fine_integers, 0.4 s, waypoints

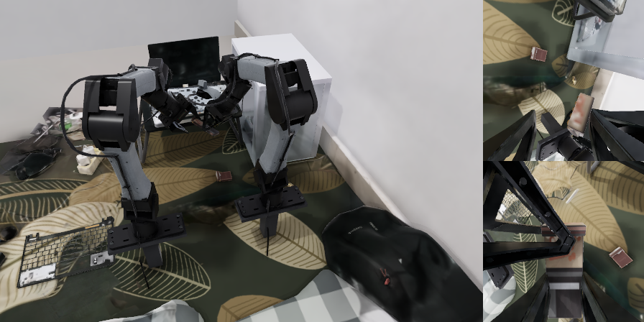R 243 -56 305, 11 57 -81, 65 -66 -38, 33. L 269 -5 306, 13 -59 -80, 21 -77 60, 56. Camera -610 113 942, 70 -23 -67, -30 -95 1
24316,-5613,30477,-24248,-8548,-4170,3337,26859,-526,30645,24791,3138,775,5610

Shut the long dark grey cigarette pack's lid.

24219,-5648,30391,-24258,-8568,-4104,3084,28560,1845,29952,25118,3398,809,5574
